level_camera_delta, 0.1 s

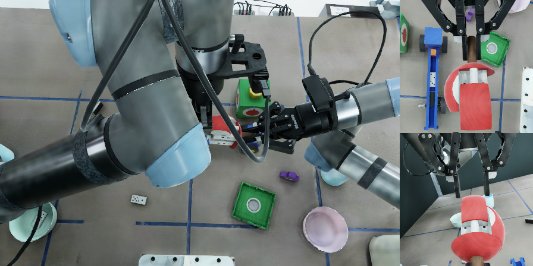R 117 552 198, -94 31 -16, -8 27 96, 16. L 8 486 203, 1 98 -18, 7 -18 -98, 43. Camera 807, 1 94 35, 100 -1 0

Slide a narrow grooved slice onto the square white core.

R500500500500500500484 L497499500500500500496
